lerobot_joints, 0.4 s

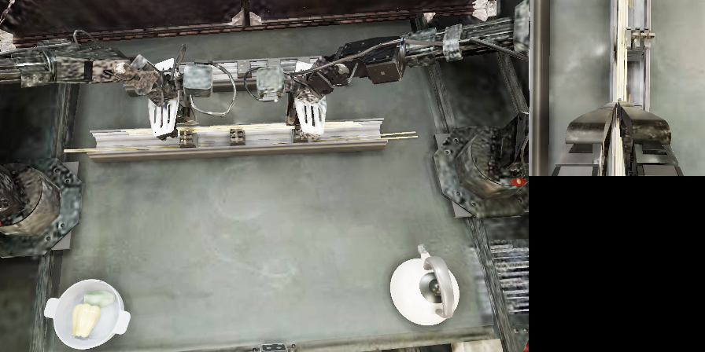R joints -21 5 28 13 34 -27, 122 -70 75, 1 39 -92, -100 4 1, 0. L joints 28 -4 38 -18 35 40, 133 125 89, 1 -41 -91, -100 2 -2, 0. Camera -283 11 831, 36 -2 -93, -8 -100 0
{"right_j1.pos": -20.7, "right_j2.pos": 5.3, "right_j3.pos": 28.2, "right_j4.pos": 13.1, "right_j5.pos": 33.7, "right_j6.pos": -27.4, "right_grip.pos": 0, "left_j1.pos": 27.7, "left_j2.pos": -4.0, "left_j3.pos": 37.6, "left_j4.pos": -17.8, "left_j5.pos": 35.4, "left_j6.pos": 40.4, "left_grip.pos": 0}

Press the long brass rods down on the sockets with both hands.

{"right_j1.pos": -20.8, "right_j2.pos": 6.2, "right_j3.pos": 29.2, "right_j4.pos": 13.8, "right_j5.pos": 32.4, "right_j6.pos": -28.8, "right_grip.pos": 0, "left_j1.pos": 27.1, "left_j2.pos": -0.3, "left_j3.pos": 38.7, "left_j4.pos": -19.3, "left_j5.pos": 32.7, "left_j6.pos": 42.4, "left_grip.pos": 0}
